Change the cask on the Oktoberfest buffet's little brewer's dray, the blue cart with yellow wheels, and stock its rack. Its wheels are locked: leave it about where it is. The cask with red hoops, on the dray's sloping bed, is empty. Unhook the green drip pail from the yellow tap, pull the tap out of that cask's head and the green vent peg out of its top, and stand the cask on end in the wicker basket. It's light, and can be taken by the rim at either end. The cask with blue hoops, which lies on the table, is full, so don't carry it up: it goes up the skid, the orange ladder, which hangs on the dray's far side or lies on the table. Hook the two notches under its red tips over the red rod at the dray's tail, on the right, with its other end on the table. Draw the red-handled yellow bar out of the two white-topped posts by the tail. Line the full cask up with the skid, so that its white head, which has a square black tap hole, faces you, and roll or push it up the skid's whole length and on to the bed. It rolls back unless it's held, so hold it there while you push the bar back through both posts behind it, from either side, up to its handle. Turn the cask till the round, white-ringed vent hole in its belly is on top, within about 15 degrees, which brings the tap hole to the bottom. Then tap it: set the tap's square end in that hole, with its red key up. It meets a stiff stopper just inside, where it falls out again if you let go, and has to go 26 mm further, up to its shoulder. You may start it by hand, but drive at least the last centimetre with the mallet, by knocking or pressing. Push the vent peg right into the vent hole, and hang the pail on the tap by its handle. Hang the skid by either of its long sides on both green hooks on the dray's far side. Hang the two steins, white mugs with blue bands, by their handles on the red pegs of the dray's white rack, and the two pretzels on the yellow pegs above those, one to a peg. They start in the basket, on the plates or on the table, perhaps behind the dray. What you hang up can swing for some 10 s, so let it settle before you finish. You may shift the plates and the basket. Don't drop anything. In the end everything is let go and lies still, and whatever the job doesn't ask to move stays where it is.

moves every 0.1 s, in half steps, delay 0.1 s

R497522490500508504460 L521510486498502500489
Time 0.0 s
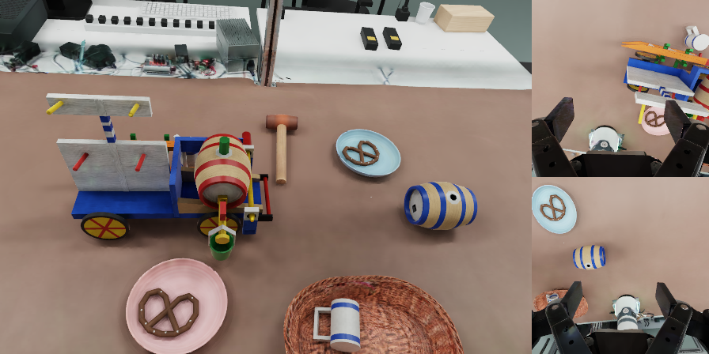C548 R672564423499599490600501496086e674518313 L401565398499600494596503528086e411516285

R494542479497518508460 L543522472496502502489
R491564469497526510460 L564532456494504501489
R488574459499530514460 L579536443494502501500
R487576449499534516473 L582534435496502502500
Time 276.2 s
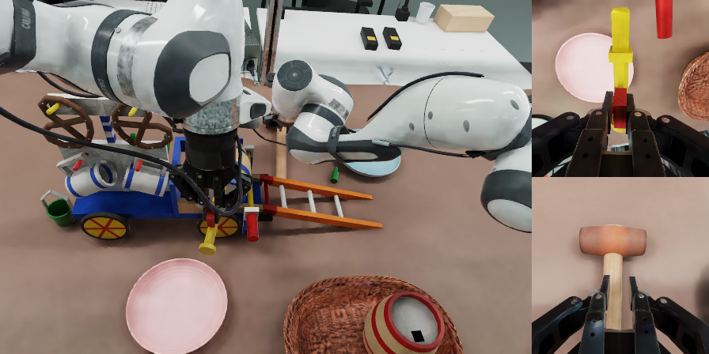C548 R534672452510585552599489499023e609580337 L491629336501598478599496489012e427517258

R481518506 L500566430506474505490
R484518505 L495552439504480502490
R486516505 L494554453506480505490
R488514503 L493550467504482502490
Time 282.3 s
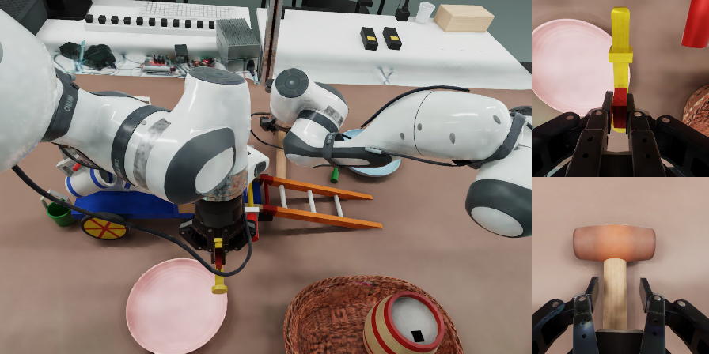C548 R534679456510585552600491497050e610589341 L494650330501598483600500507012e430517265

R493528515
R493526513
R493522511
R491518507
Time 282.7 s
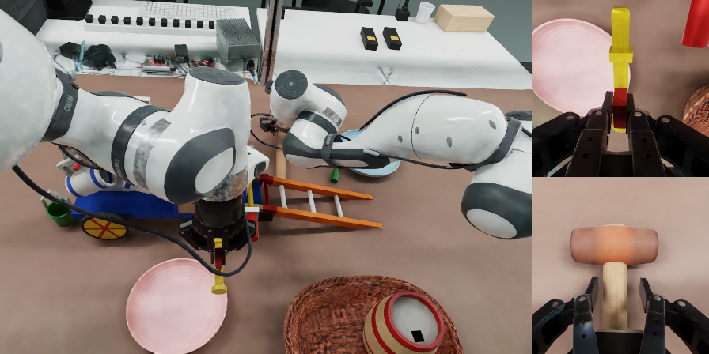C548 R534682457510585552600491497050e610592343 L494650330501598483600500507012e430517265

R491514505
R492512503
R494512503
R494512503
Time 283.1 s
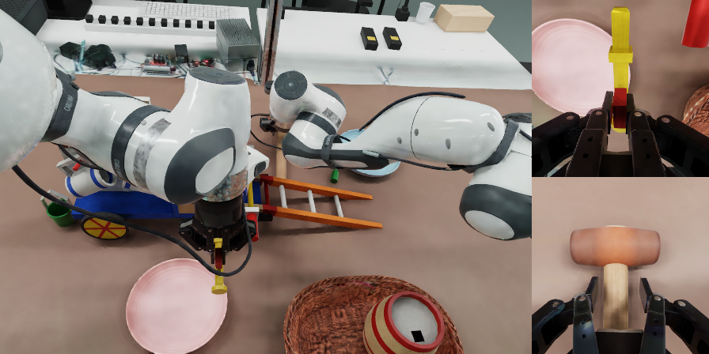C548 R534681457509585552600491497050e610593343 L494650330501598483600500507012e430517265

R494514503
R494514503
R494514501
R494514501
R494514501
R494514503
R494514503
R496512504
R496510504
R496508504
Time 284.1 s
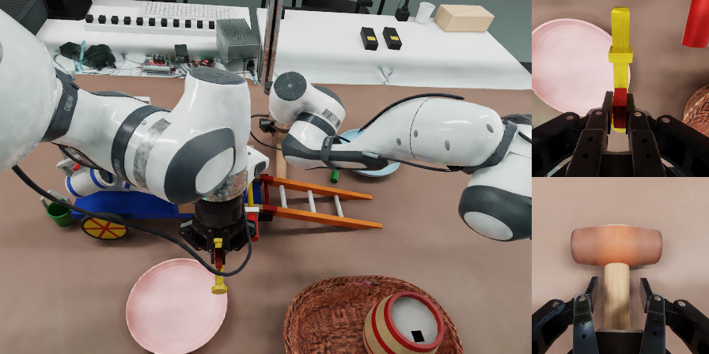C548 R534682457509585552600491497050e610594343 L494650330501598483600500507012e430517265

R496508504
R496508504
R496508504
R496508504
R496508502
R496508502
R496508502
R496508502
R496508502
R496508502502500500460
R498508502502500500460
R498506504502500500460
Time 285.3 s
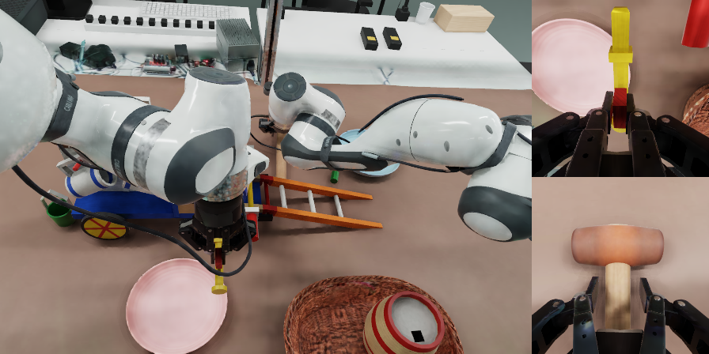C548 R533683457509585552600491498034e610595343 L494650330501598483600500507012e430517265

R500504504502500500467
R500504504502500500470
R500504504502500500470
R500504504502500500470
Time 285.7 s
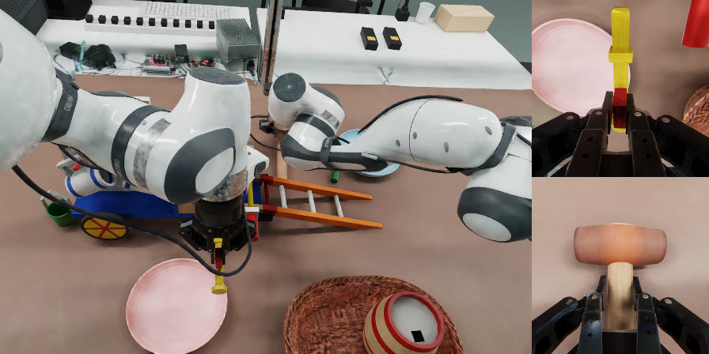C548 R533683457509585552600491497030e610595343 L494650330501598483600500507012e430517265

R500504504
R500504504
R500504504
R500504504
R500504504
R500504504
R500504504
R500504504
R500504504
R500504504
R500504504
R500504504
R500478504
R500452504
R500422502
R502392500502498500490
R506364478498484498490
R514348453493472493490
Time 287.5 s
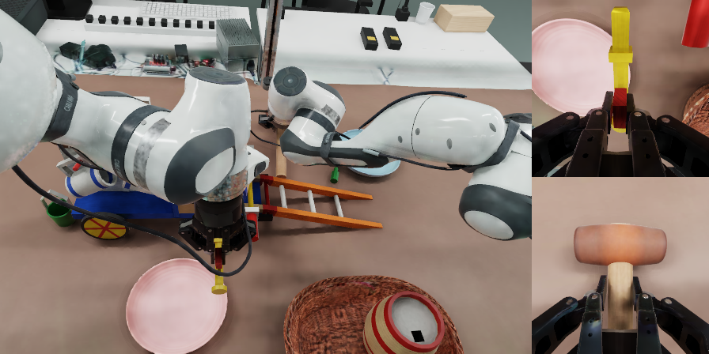C548 R531674459507584554600492500030e611589342 L494650330501598483600500507012e430517265

R524356414489462491490
R529370378487454491490
R530412386489466493490
R537438377489468493490
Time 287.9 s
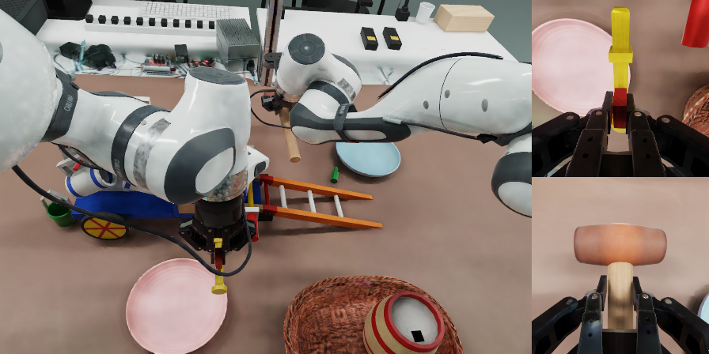C548 R531656453499586551598490519030e612571338 L494650330501598483600500507012e430517265

R539456377491468493490
R537458375492466495490
R535462397494472495490
R536458393494472495490
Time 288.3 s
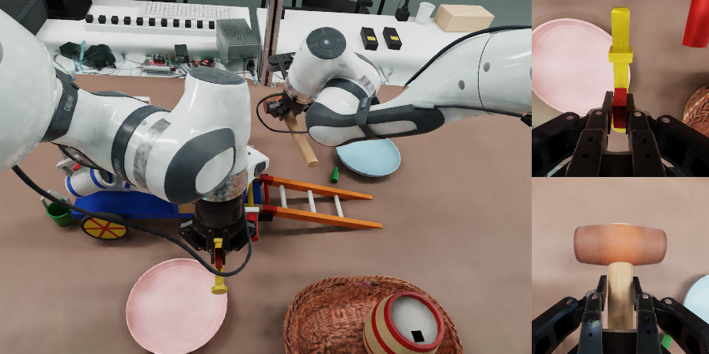C548 R533653440495588547594488532030e616556332 L494650330501598483600500507012e430517265

R536456389496470498490
R535454379496466498490
R533460395496474498490
R536458389496472498490
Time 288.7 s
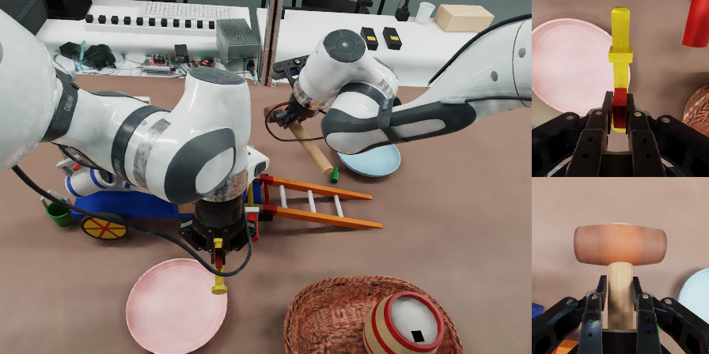C548 R534650429490589544589488544030e621546327 L494650330501598483600500507012e430517265

R536456387498470498490
R537456379498464500490
R535460395498472500490
R540460391498470500490
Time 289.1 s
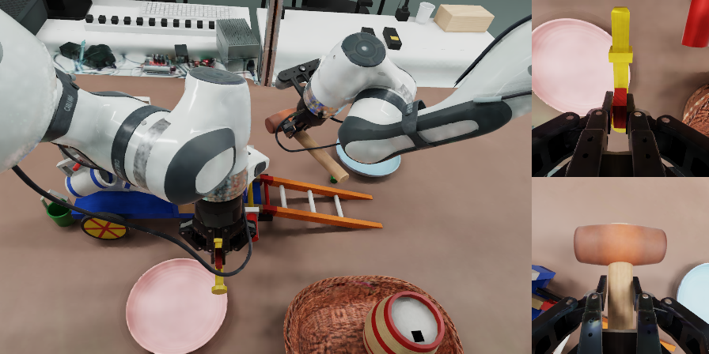C548 R536647418486590541582488556030e627539323 L494650329501598483600500507012e430517265

R540458387498468500490
R541456377498464500490
R539460395498472500490
R542458393500470502490
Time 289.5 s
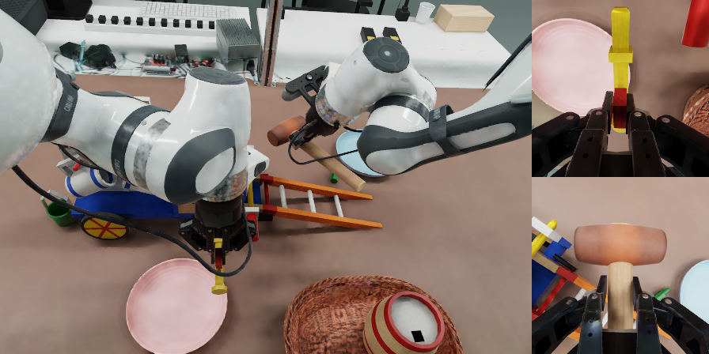C548 R538645404481591537573488568030e634531319 L494650329501598483600500507012e430517265

R544458393500468502490
R546458386500464502490
R545462402500470502490
R545460398500470504490
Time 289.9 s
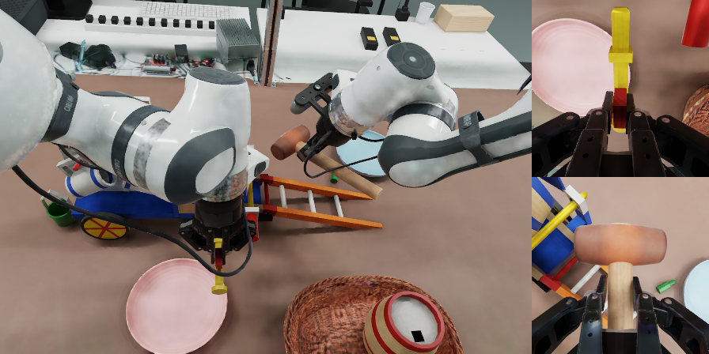C548 R540642394477591533563488577030e639527315 L494650330501598483600500507012e430517265

R546458394500468504490
R547458382500464504490
R541462401500474504490
R541462397500472504490
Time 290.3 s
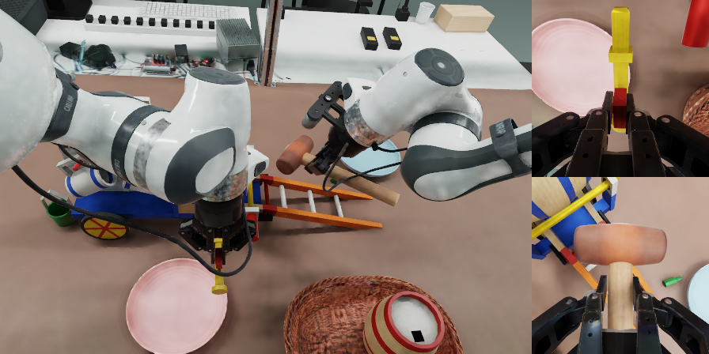C548 R543640383472592529551488585030e646523311 L494650330501598482600500508012e430517265

R540464393499470506490
R538464385499466506490
R538468407501474506490
R537466403501474506490
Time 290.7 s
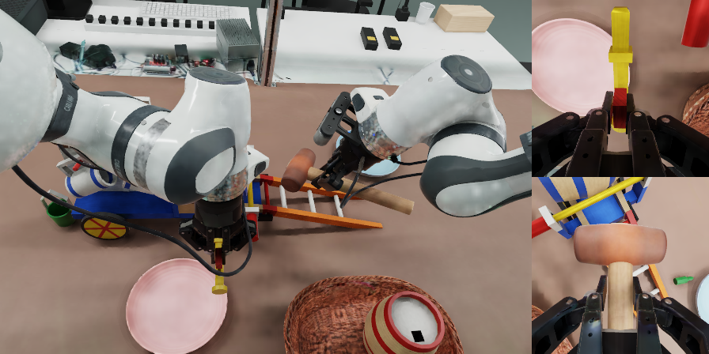C548 R544638371468592523539490592030e652520307 L494650330501598482600500508012e430517265

R533466399501472506490
R530466384501466506490
R529470404503474506490
R525470400503474508490
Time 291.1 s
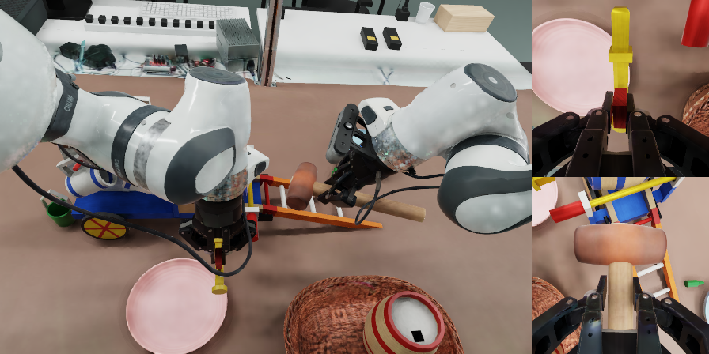C548 R545636358464592518524491597030e657518302 L494650330501598482600500508012e430517265

R523472398503472508490
R518472385503468508490
R519474403503474508490
R517474401503474508490
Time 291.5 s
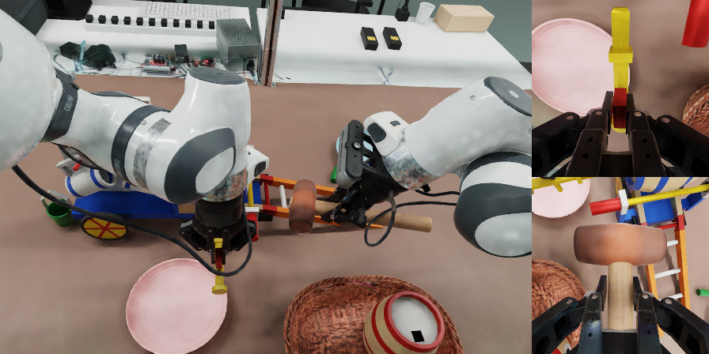C548 R544636347461591513512491599030e659517300 L494650330501598482600500508012e430517265

R517474401503472510490
R514474393503470510490
R516474411503476508490
R509482422503482508490
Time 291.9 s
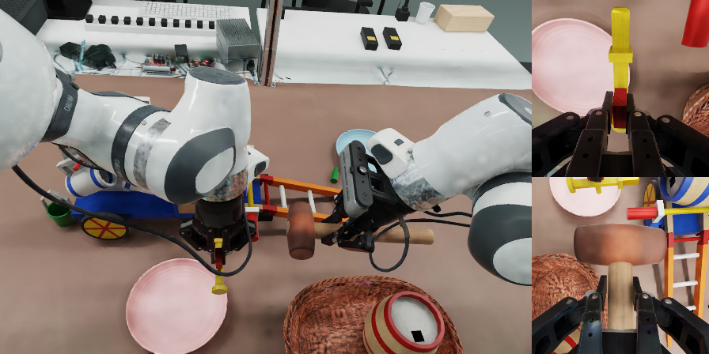C548 R541635333457590507498491600030e661516297 L494650329501598482600500508012e430517265

R502488436503486508490
R497492442501490508490
R495496447501490506490
R496498455501492506490
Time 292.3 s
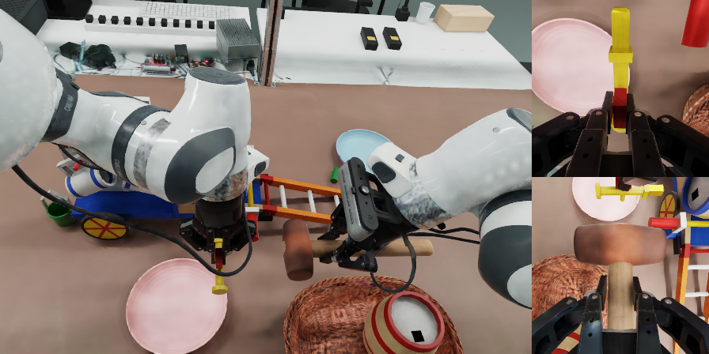C548 R539635327455589505493491599030e661516296 L494650329501598482600500508012e430517265

R493502465502494504490
R491504471
R488502477
R486500479
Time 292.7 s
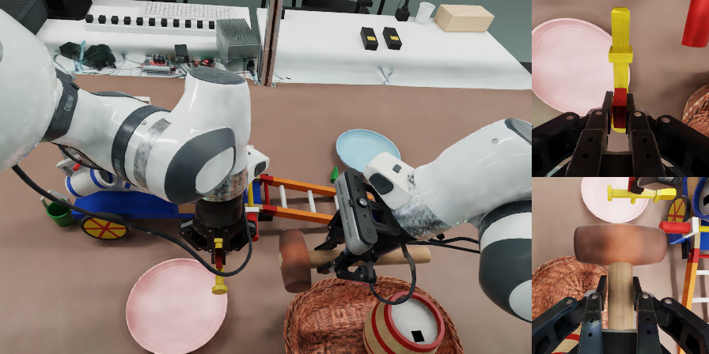C548 R538637324455589504491491599030e659517296 L494650329501598482600500508012e430517265

R484498478
R484498478
R486498479
R490494481
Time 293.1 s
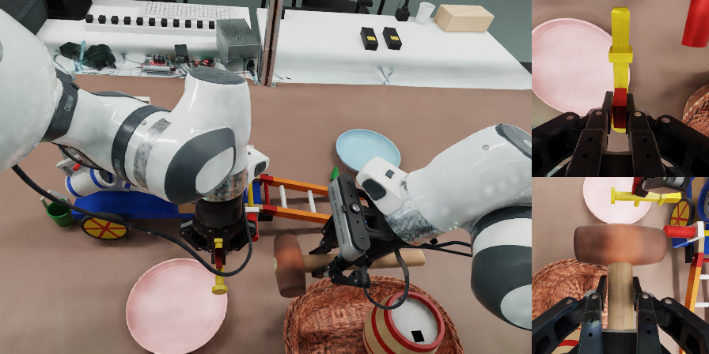C548 R536638323455589504490491599030e657517297 L494650329501598482600500508012e430517265

R495492484
R499490486
R501488486502502504490
R501488486502502504490
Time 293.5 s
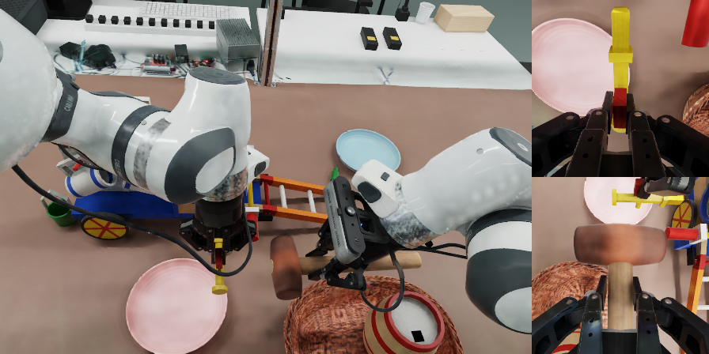C548 R535638322455589504490491599030e656518297 L494650329501598482600500507012e430517265

R501488486
R501488488
R503488488
R503488488
R503488488
R503488488
R503488488
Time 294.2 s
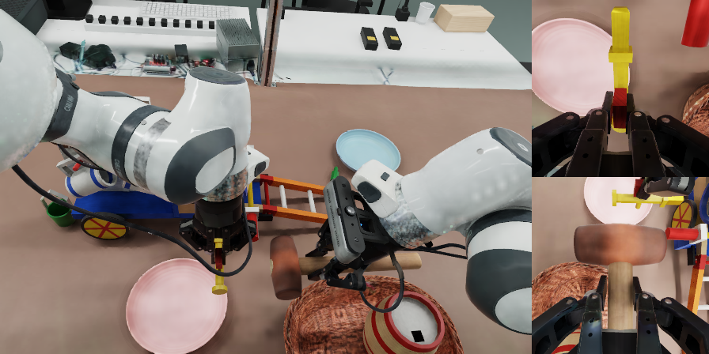C548 R534638322455589504491491599030e656518297 L494650329501598482600500507012e430517265

R505490488
R507492491
R510496495
R512496497
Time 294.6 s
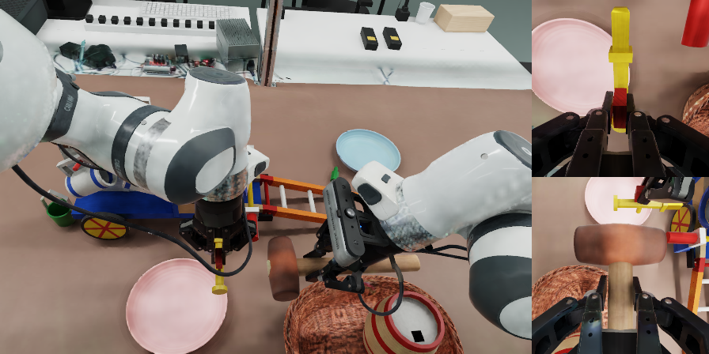C548 R534637321454589505491490599030e656518297 L494650329501598482600500507012e430517265

R512496497
R512496497
R512496497
R512496499
R512496499
R512496499
R512494499
R510494499
R510494499
R510494499 L503498512
R510494499 L504498524
R510494499 L505498537
R510492499 L504500545
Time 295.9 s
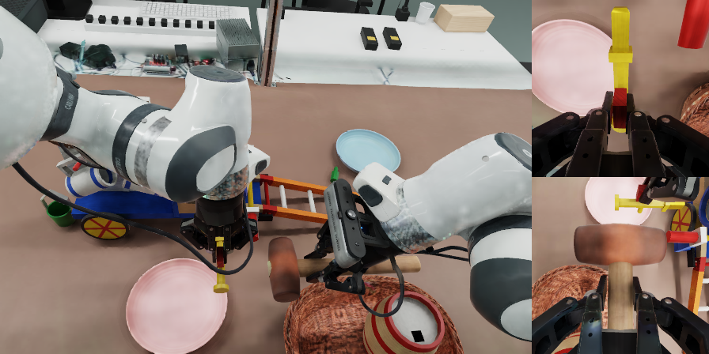C548 R534638321454589505491490599030e656517296 L495649331502598482600499508012e430517267

R491506493 L500502548
R471522489 L500504548
R451538486 L500504544
R435556484 L500504542
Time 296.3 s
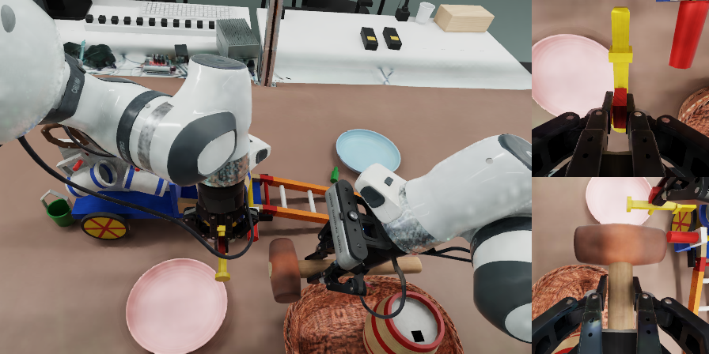C548 R533638319453588505491490599030e653518297 L495649337502598482600499506012e429516273

R421568487 L500504540
R409574490 L498504540
R404576491 L498504540
R406572496 L497504538
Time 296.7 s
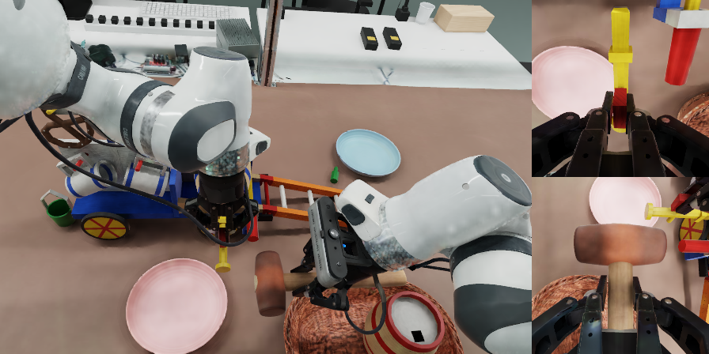C548 R526645316453588505491490599030e646521298 L495649341502598481600499506012e428517278

R424558501 L499504532
R433552504 L500504522
R441546507 L499502516504496504490
R445542505 L499502512504498504490
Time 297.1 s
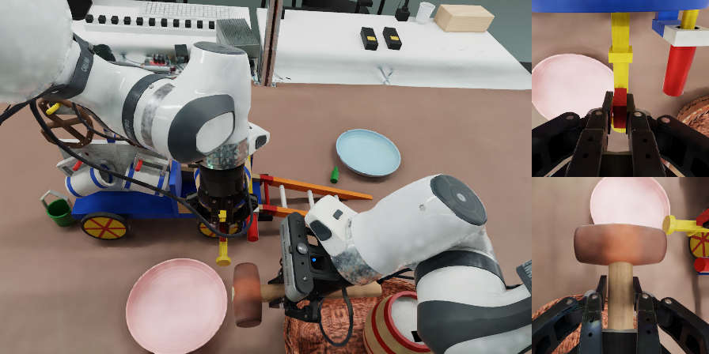C548 R518651314454588504491491599030e636525299 L495649343503598480600498506012e427517281

R449540506 L497502512504498504490
R457536506 L497502512504496504490
R463532513 L497502512504496504490
R466530519 L497502512504496504490
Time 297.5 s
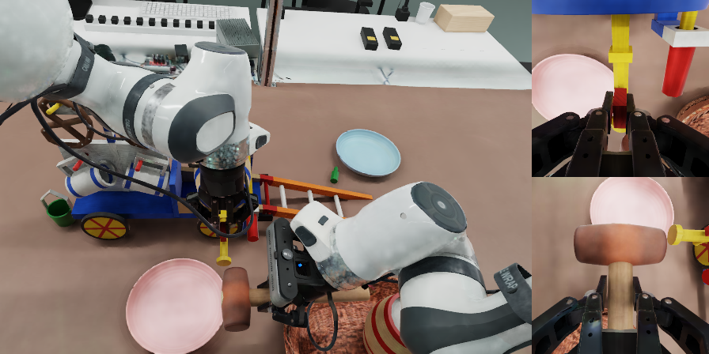C548 R514654313453588504491491599030e632528299 L495649343503598480600498506012e427517282

R468530523 L497502512504496504490
R468530525 L497502512504498504490
R470532525 L499500510
R472532526 L501500506
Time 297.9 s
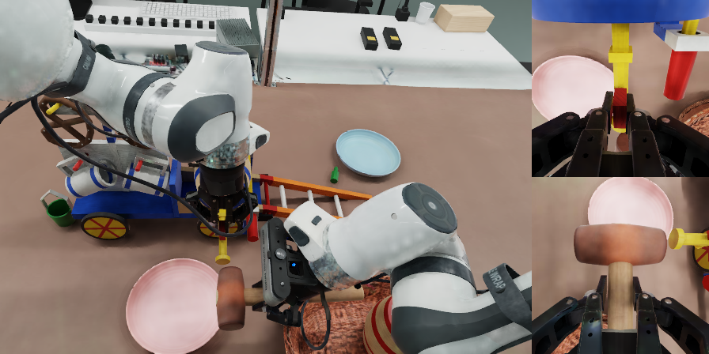C548 R512654315453588504491491599030e630529299 L495649345502598481600500507012e427517282

R476530522
R480526520
R482524517
R482522517
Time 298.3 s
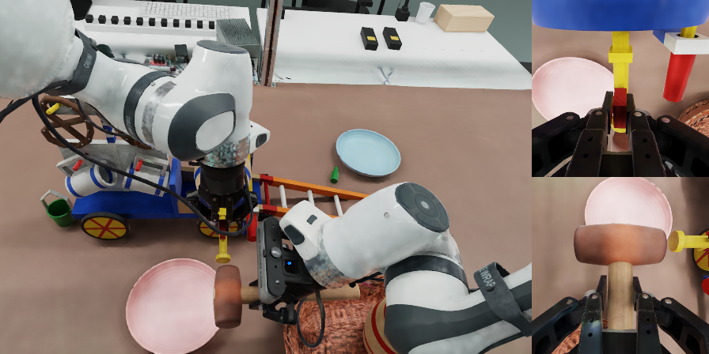C548 R511655315453588504492491599030e629530299 L495649345501598481600500507012e427517283

R484522517
R485522515
R485524515
R485524515
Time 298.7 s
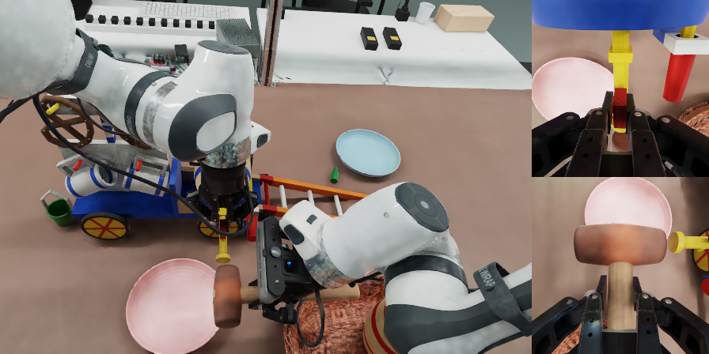C548 R511655315453588504492491599030e629530300 L495649345501598482600500507012e427517283

R485524515
R485524515
R485524515
R485522515
R489516511
R491508505
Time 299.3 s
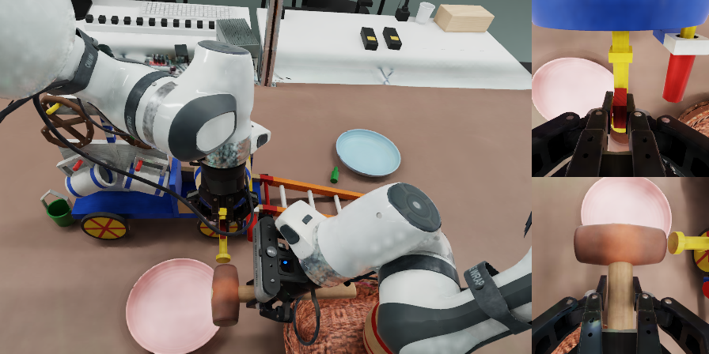C548 R510658317454589505492490599030e627531300 L495649345501598482600500507012e427517283

R496502502
hold
R500496498
R500496498
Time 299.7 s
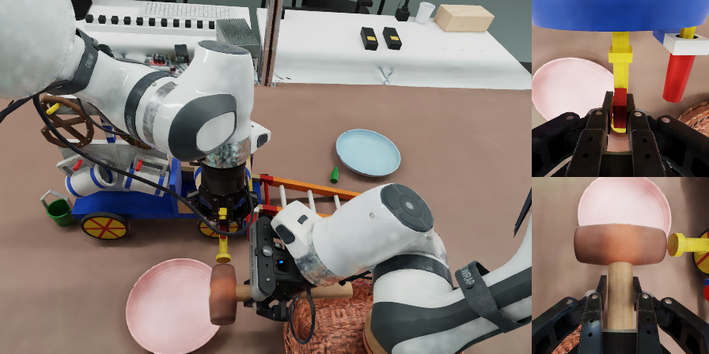C548 R509658317454589505492490599030e626532301 L495649345501598482600500507012e427517283

R502496498
hold
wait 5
L500502504
L499502508
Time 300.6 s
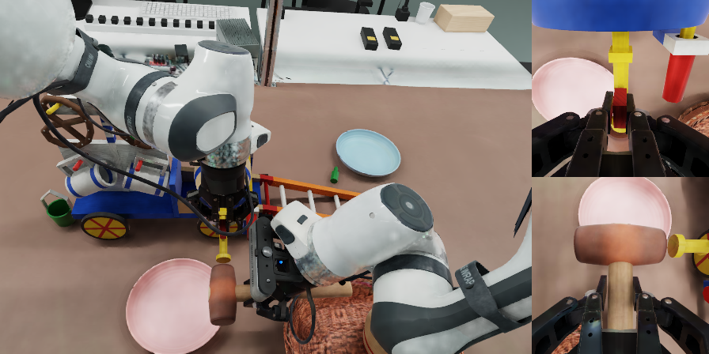C548 R509658317454589505491490599030e626532301 L495649345501598482600500507012e427517283

L499500510
L499500512
L499500514
L499500514
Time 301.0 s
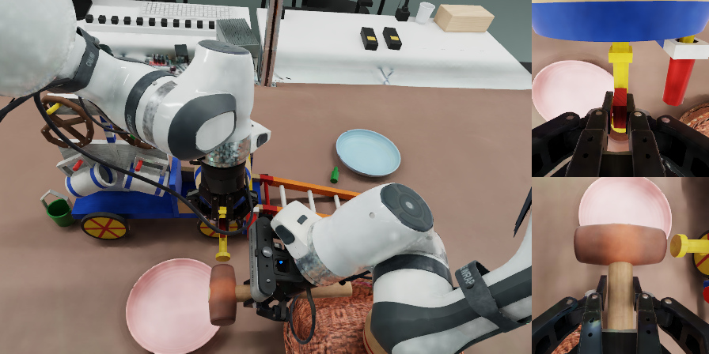C548 R509658317454589505491490599030e626532301 L495649346501598482600500506012e426517284

R501496508 L501500514
R500496518 L501500514
R500496528 L499500514
R499496532 L499500514
